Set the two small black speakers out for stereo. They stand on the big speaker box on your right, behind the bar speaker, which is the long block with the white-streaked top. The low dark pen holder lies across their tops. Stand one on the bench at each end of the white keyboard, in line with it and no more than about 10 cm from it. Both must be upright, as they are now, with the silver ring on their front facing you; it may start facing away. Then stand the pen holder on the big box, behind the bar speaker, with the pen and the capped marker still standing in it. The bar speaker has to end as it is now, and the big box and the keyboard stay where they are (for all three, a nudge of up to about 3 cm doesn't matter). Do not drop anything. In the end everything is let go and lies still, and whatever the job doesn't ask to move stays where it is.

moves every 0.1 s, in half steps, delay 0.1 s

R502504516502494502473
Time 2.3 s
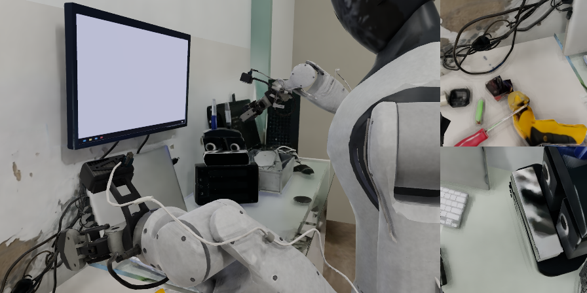C512 R512536538419557512515501599120e629542535 L445563381425527561563498578120e556590345

R503508533501488506473
R506516555498486510482
R506520566498484510500
R506520564498486510500e508522489
R506514555498486510500e509508493
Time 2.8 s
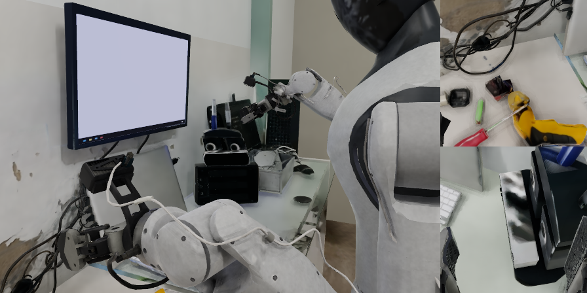C512 R513539549414551501500500600094e629550533 L445563381425527561563498578120e556590345

R506512541499490506500
R504508529497496504500
R503504519497496504500
R503504519499494504500
R501504520499496504500
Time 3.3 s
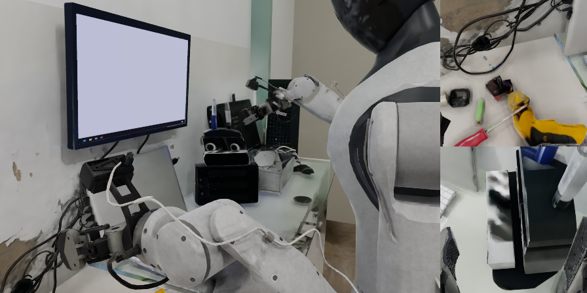C512 R514541556412548494493500600094e630551532 L445563381425527561563498578120e556590345

R501504520499496504500
R501504518499494504500
R501504518499494504500
R501504518
R501504518500496502500
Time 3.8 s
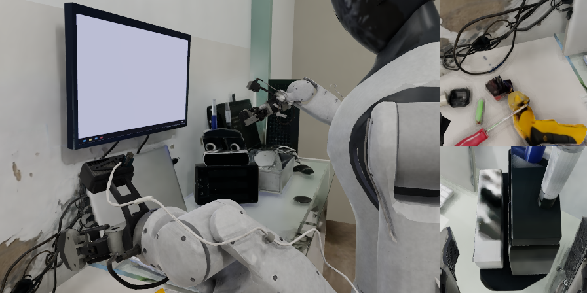C512 R514542561411545490489500599094e629551532 L445563381425527561563498578120e556590345

R500500512
R500502512500498502500
R500500510500496502500
R502502512
R502500512500498502500
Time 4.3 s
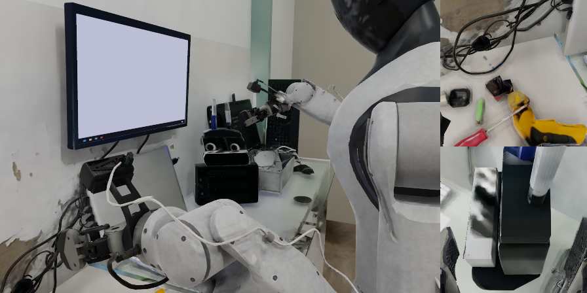C512 R515543564411544487486500599094e629550533 L445563381425527561563498578120e556590345

R500502512499496504500
R500502512
R501502508
hold
hold
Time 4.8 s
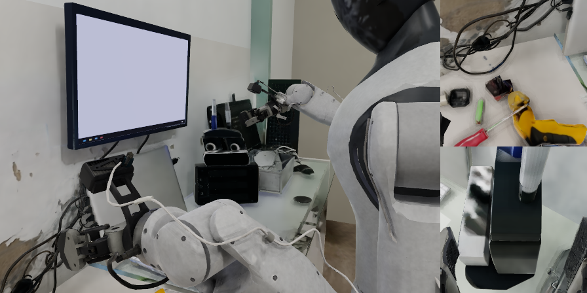C512 R515543566411543486484500599094e628549533 L445563381425527561563498578120e556590345

hold
R490504498
R480510497500498500500
R480514497
R484510500
R486508500
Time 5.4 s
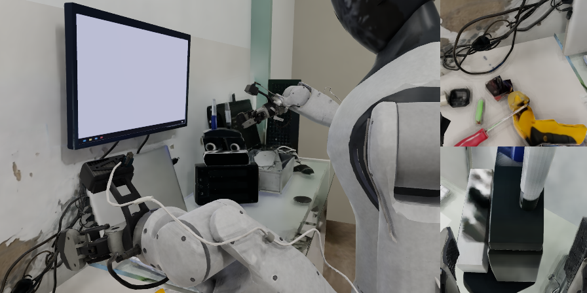C512 R511545565411543485483500599094e627549534 L445563381425527561563498578120e556590345

R484510498
R484510498
R484510498
R484508498
R482508497
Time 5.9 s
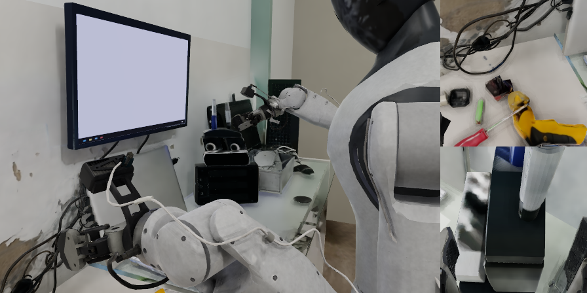C512 R508547565411543485483500599094e625549534 L445563381425527561563498578120e556590345

R482508497
R482508497
R490504498
R490504498
R488504498
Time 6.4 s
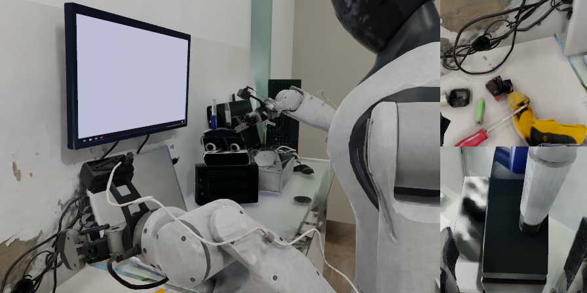C512 R504549564411543485483500599094e622550534 L445563381425527561563498578120e556590345

R488506496
R488506498
R488506498
R488506498
R494502499
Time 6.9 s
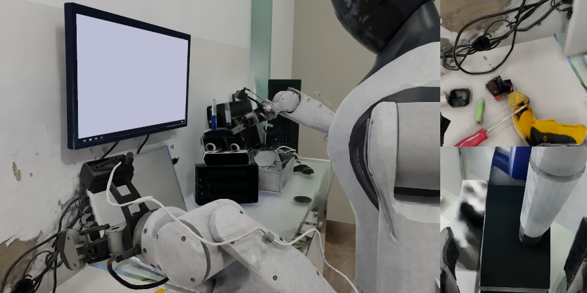C512 R502551564411543485483500599094e620551534 L445563381425527561563498578120e556590345

hold
hold
hold
R498500500500500502460
R498500500500500502460
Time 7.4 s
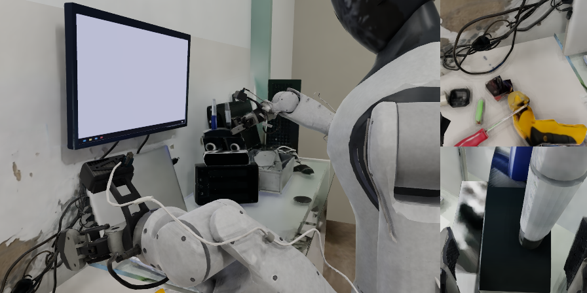C512 R501550564411542485483500599083e619552534 L445563381425527561563498578120e556590345

R500500500500500500460
R500498500500498500478
R500498500500500500484
R500498500500500500484
R500488498500500500484
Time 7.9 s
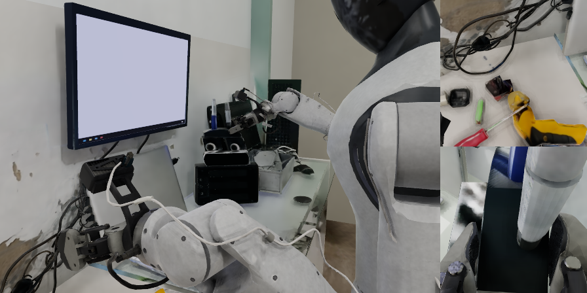C512 R501550564411542485483500599058e619551534 L445563381425527561563498578120e556590345

R500478500
R500468500
R500462502
R500474502
R500486502
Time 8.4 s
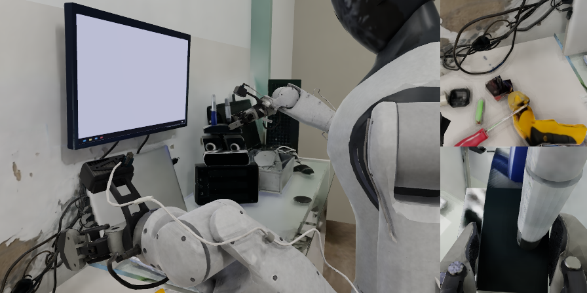C512 R501545564411542485483500599058e619550535 L445563381425527561563498578120e556590345

hold
hold
R512498486
R523498469
R532498450
R539502441502502500490
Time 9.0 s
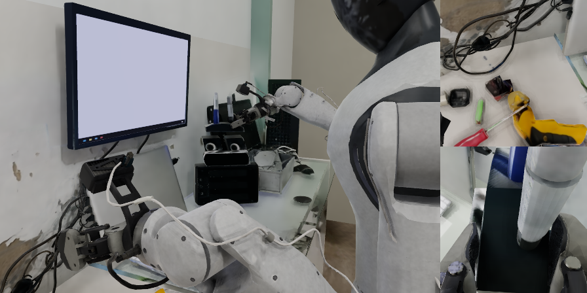C512 R505544559411542485484500599058e624551533 L445563381425527561563498578120e556590345

R542502436
R542504436
R542504438500502500490
R540500437
R540502437
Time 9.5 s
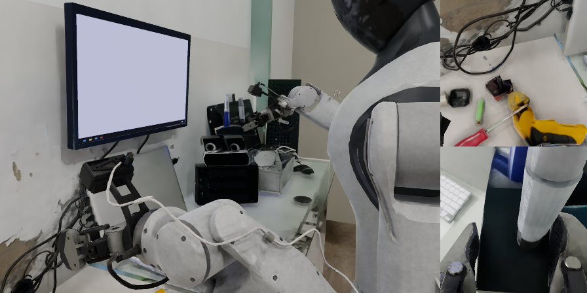C512 R515545543410543487486500599058e633560526 L445563381425527561563498578120e556590345

R540506439500502500490
R539520443
R537530445500502502490
R531546454
R528554460500502500490e544530440
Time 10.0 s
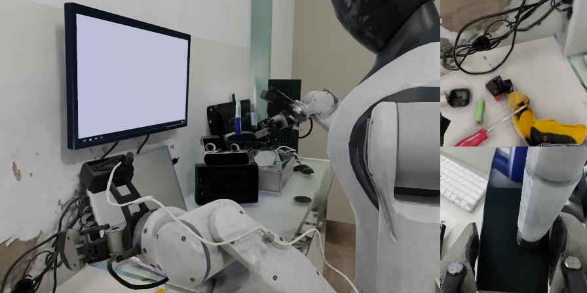C512 R523550531410542489487500599058e638570515 L445563381425527561563498578120e556590345

R520564473e541524442
R515572480500502500490
R508574489
R505574491
R503574494498502500490
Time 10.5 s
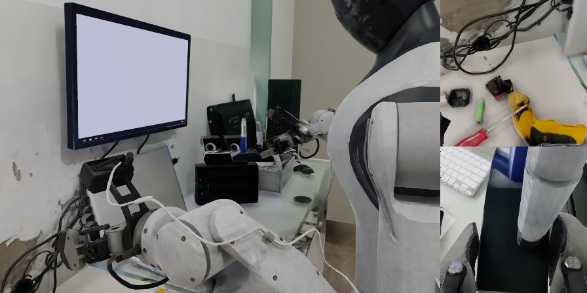C512 R527568526410542490489498599058e645578500 L445563381425527561563498578120e556590345

R503576496
R503574494
R503574494
R503574494496502499490
R503574496
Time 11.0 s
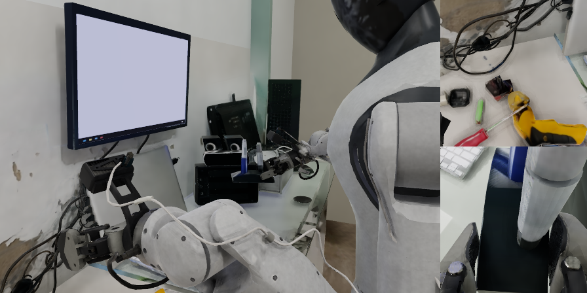C512 R528586525410542492490499600058e647582489 L445563381425527561563498578120e556590345

R503572496
R503570494498502500490
R503550494e512496488
R501532496e518488503
R500524498
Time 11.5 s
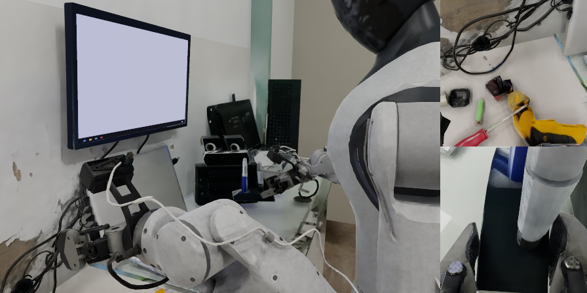C512 R529600525410542493492500600058e648583482 L445563381425527561563498578120e556590345

R500522498
R501520496
R501520496e511490506
R500520498e515488510
R502522498
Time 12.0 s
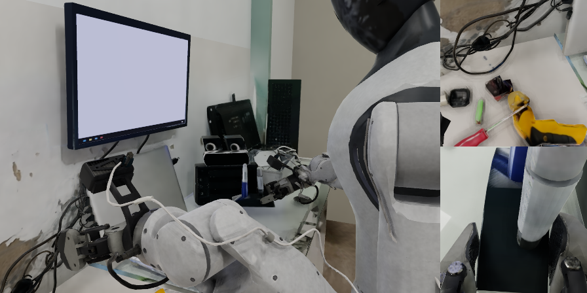C512 R529605525410542493492500600058e649582483 L445563381425527561563498578120e556590345

R500522498
R499518496
R498510498e511490508
R498508498e512488512
R500512498
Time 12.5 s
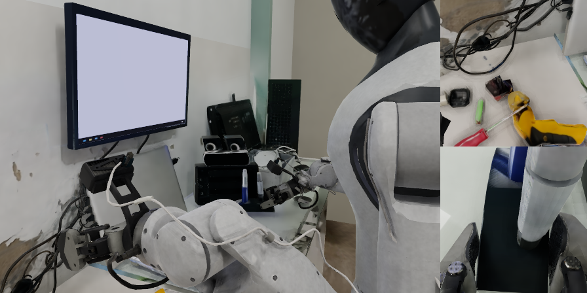C512 R529609525410542493492500600058e650581484 L445563381425527561563498578120e556590345

R500516498500502500490
R500512498
R501512496e507492507
R500510498e508490513
R500506498
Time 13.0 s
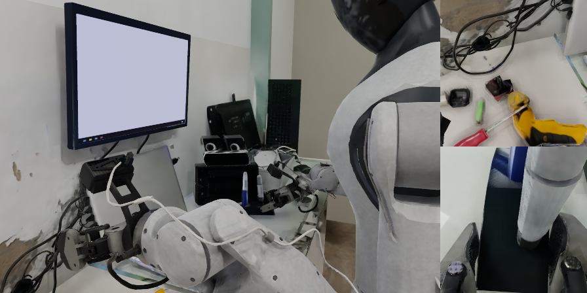C512 R529612525409542494493499600058e651580484 L445563381425527561563498578120e556590345

R500504498
R502504498
R502504498
R500504498
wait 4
R502500500500500498536
R502500500500500500536
R500498502500500500529
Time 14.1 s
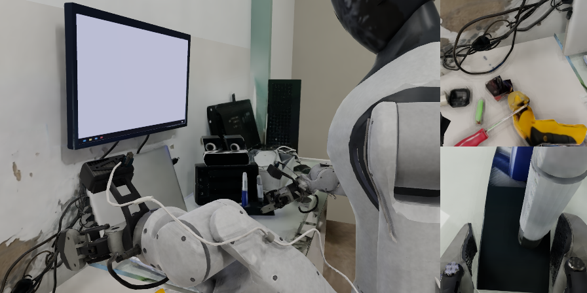C512 R529612524410542493492500600084e652580485 L445563381425527561563498578120e556590345

R500496502500500500510
R498496500
R498496502
R498496502
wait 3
R500480500
R500462500
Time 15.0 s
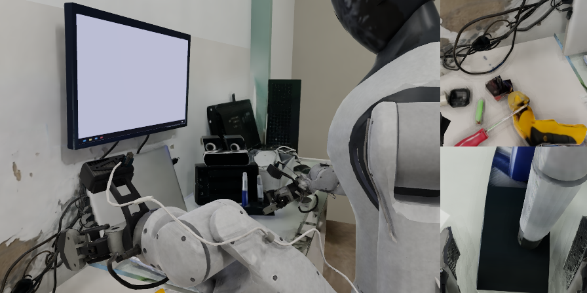C512 R529611524410543493493500600093e652579486 L445563381425527561563498578120e556590345

R502430500500500498500
R502410500501500494500
R500392500
R500388498503498496500
R498386500503498494500
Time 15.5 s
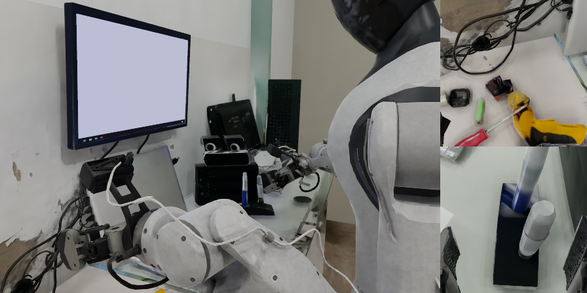C512 R529589524411546493493502600093e653574495 L445563381425527561563498578120e556590345

R491384503505498495500
R479386505505498493500
R469388505505496491500
R456392508506494489500
R450398513506494487500
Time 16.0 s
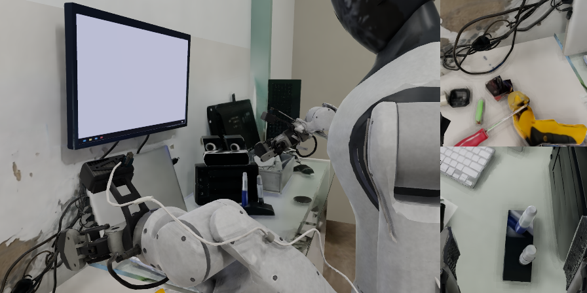C512 R524562525416553491491501600093e646562515 L445563381425527561563498578120e556590345

R450420523506496487500
R453438531506496489500
R457462542502498488500
R460472553504498488500
R462488561504498488500
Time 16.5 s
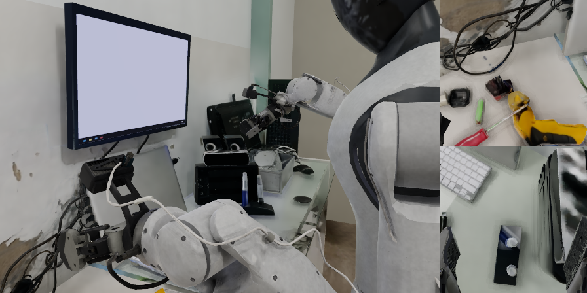C512 R513548530422561489487500599093e636537533 L445563381425527561563498578120e556590345

R466496566504500488500
R471508570502500488500
R473516571502500488500
R476520567502502488500
R479518559502500490500
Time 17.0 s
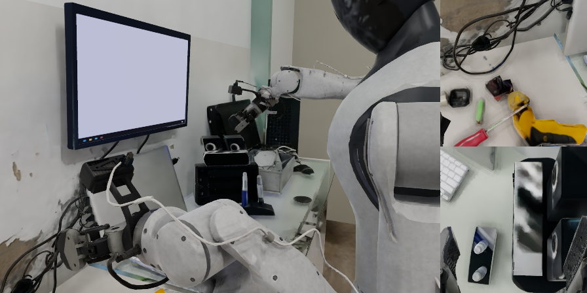C512 R505548547428568489485500599093e627510536 L445563381425527561563498578120e556590345

R485512542501500494500
R489510531
R491506519501500496500
R493504519
R493504519
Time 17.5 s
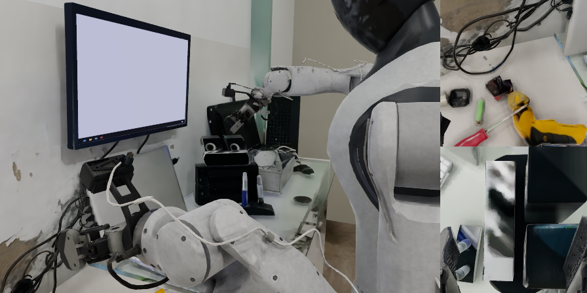C512 R502549554430571489484500599093e620503536 L445563381425527561563498578120e556590345

R493506521500500498500
R491504519
R491504519500500498500
R493506519
R493506519501500496500
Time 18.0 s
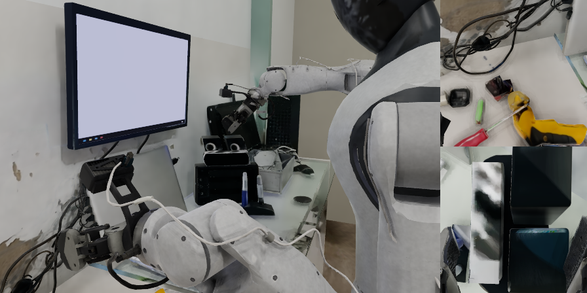C512 R500550558432572489484500599093e616500536 L445563381425527561563498578120e556590345

R496504514
R494502511
R496504512
R496504512
R496502514500500498500
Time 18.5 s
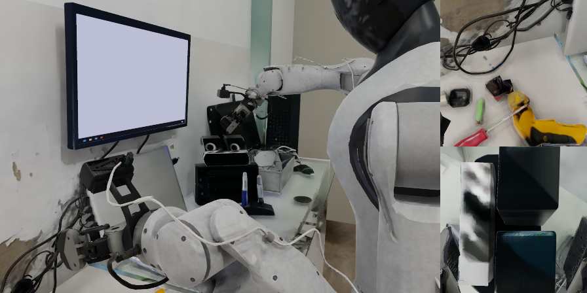C512 R499551561433573489484500599093e612499536 L445563381425527561563498578120e556590345

R494502513
R494502513
R497504508
R499502504
hold
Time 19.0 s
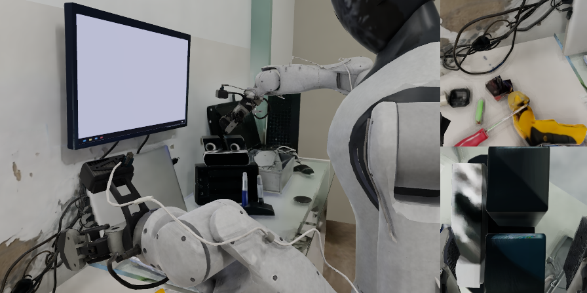C512 R498551563434574489484500599093e610499535 L445563381425527561563498578120e556590345

hold
R492508501
R486514500
R486518500
R486516500
R488516500
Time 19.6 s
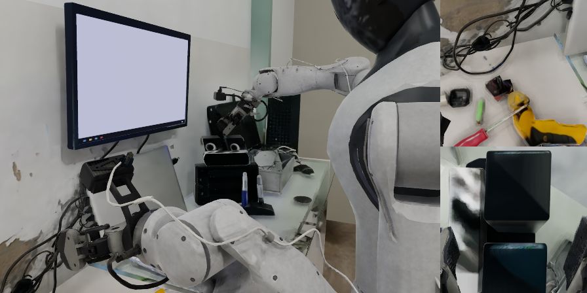C512 R495554563433574489484500599093e607499535 L445563381425527561563498578120e556590345

R488514500
R488514500
R488514500
R488516500
R488516500
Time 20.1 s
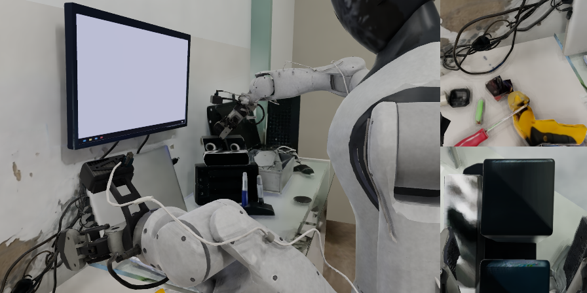C512 R492557562433574489483500599093e604499535 L445563381425527561563498578120e556590345

R488514500
R488514500
R490514500
R492514501
R494510501
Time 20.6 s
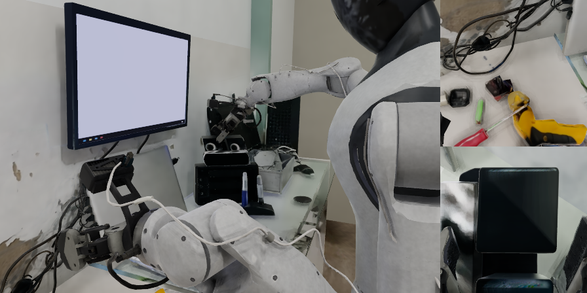C512 R489560562433574489483500599093e601499535 L445563381425527561563498578120e556590345

R492508501
R490510500
R492510501
R496506501
hold
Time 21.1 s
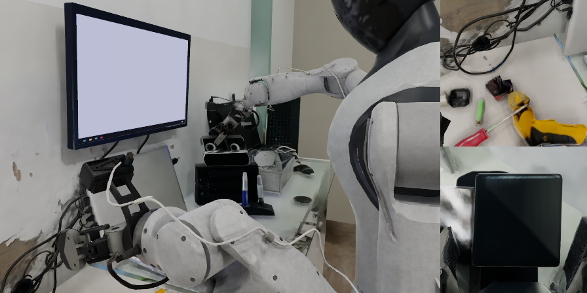C512 R488562562434574489483500599093e599500535 L445563381425527561563498578120e556590345

hold
hold
hold
R500500500500500498460
R500500500500500498460
R500500500500500500468
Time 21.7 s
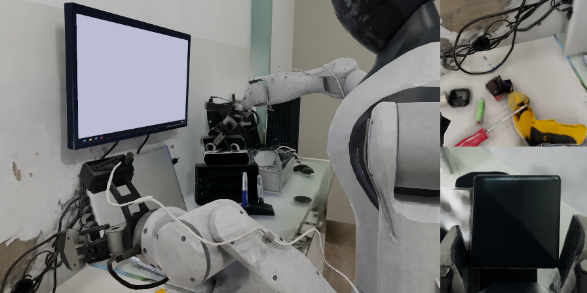C512 R487562562434574489484500599075e599500535 L445563381425527561563498578120e556590345

R502500500500500500483
R502500500500500500483
R502500500500500500483
R498484500
R494470499
R486438498
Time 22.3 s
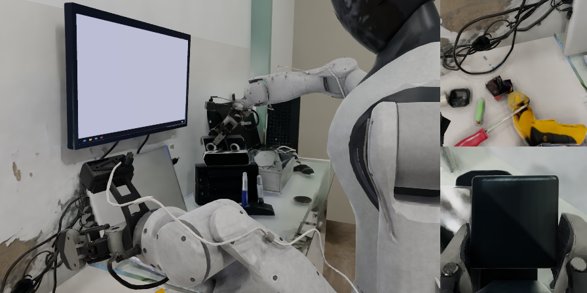C512 R488561562434575489484500599067e598499535 L445563381425527561563498578120e556590345

R482414497
R482418499
R486436500
R492466499
R494482499
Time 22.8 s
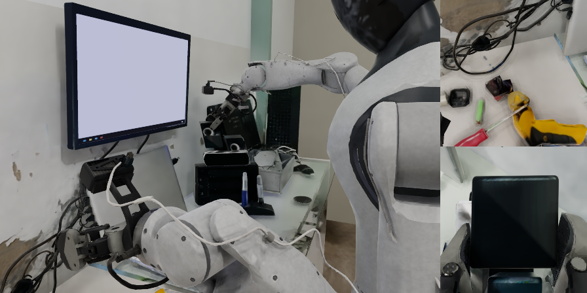C512 R485546561434574489484500599067e596495533 L445563381425527561563498578120e556590345

R498494500
R498494500
R498496500
R498496500
R498496500
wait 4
R505498481500496500490
R508498463500492500490
R513500443500490500490
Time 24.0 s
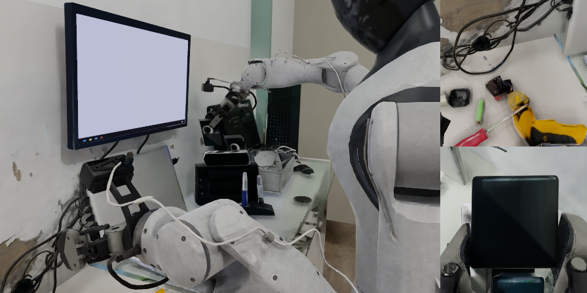C512 R485545558434574487481500598067e598494533 L445563381425527561563498578120e556590345

R514502433500488500490
R515502425500486500490
R517502428500486500490
R517500428500486500490
R515500427500486500490
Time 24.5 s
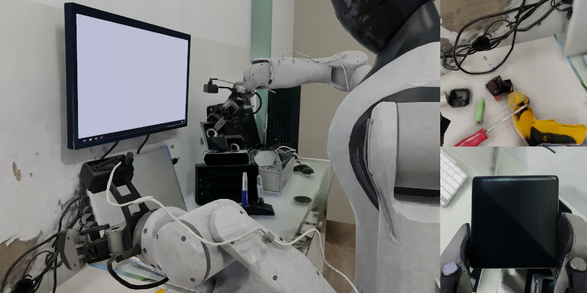C512 R489545541436574480470500595067e605494533 L445563381425527561563498578120e556590345

R513502427500486500490
R513504427500486500490
R507506426500488500490
R501508427500488500490
R495514428500486500490
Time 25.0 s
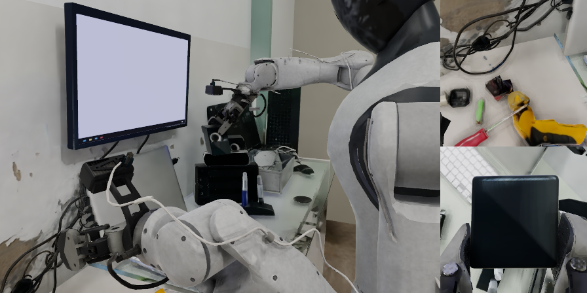C512 R491546523439574473460500592067e607493533 L445563381425527561563498578120e556590345

R489518427500486500490
R484526431500486500490
R480528432500488500490
R477532436500488498490
R476532434500488498490
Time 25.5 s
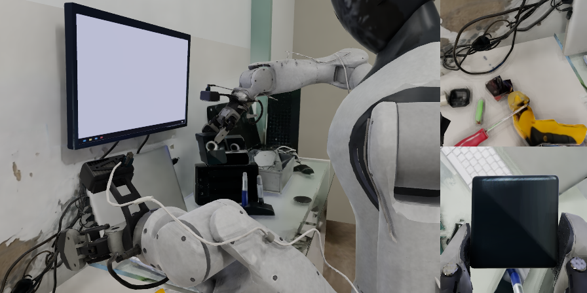C512 R486551506441574467450500587067e601492532 L445563381425527561563498578120e556590345

R475532436500488498490
R475532436500488498490
R475532438500488500490
R473530439500488500490
R473530439500488498490e449494478
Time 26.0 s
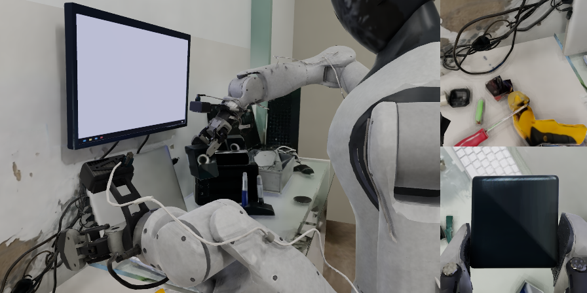C512 R480558490445574461441500581067e589491528 L445563381425527561563498578120e556590345

R473530437500490498490e447494476
R475530438500490500490
R475532440500488500490
R473530439500488500490
R473530437500488498490
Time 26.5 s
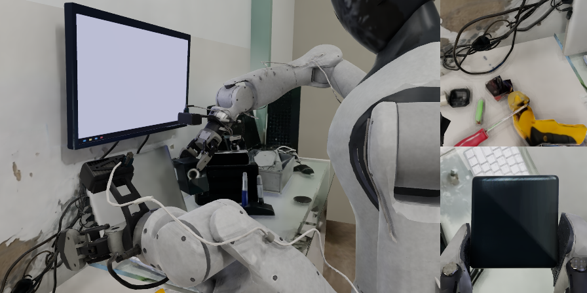C512 R473564475450574455434500575067e576491523 L445563381425527561563498578120e556590345

R473530437500488498490
R473530437500490500490
R473530437500490500490
R473530437500488500490
R473530437500488500490
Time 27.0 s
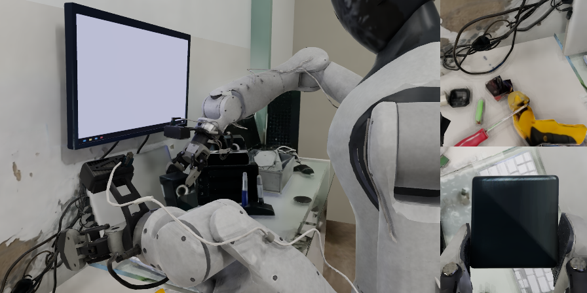C512 R466571459454574451426500568067e564494515 L445563381425527561563498578120e556590345

R473530439500490500490
R473530437500488500490
R473530437500488500490
R473530437500490500490
R473530437500490500490
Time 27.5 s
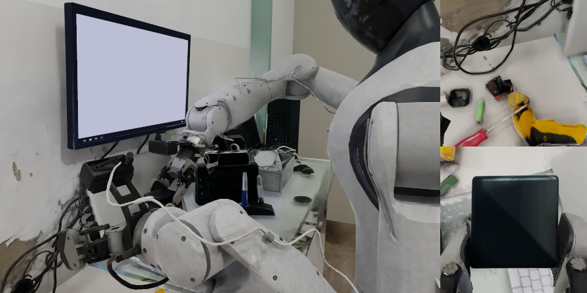C512 R459577443459574447420500560067e553500505 L445563381425527561563498578120e556590345

R473530437500488500490
R473530437500488500490
R471530439500490500490
R473530439500490500490
R473532439500490500490
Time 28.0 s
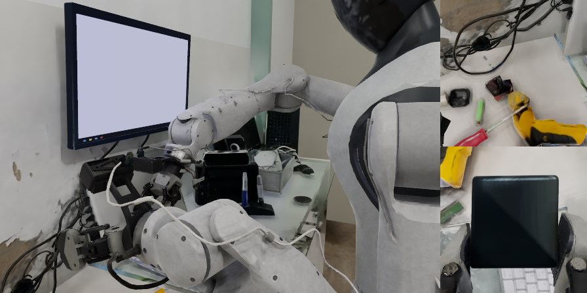C512 R452584428465574443415499552067e543509491 L445563381425527561563498578120e556590345

R473532439500488498490
R478534448500490498490
R478534456500494500490
R487530476
R492526487500498500490
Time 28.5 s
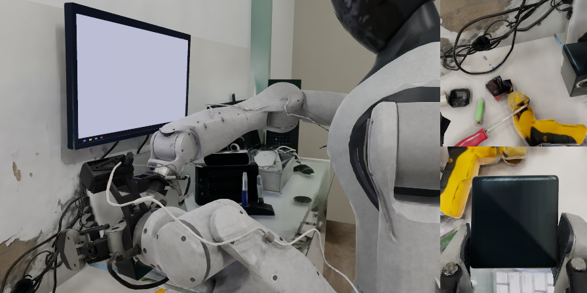C512 R448590416470574440411500545067e538520478 L445563381425527561563498578120e556590345

R497524495
R497524495502498500490
R500530498
R500534500
R502530502
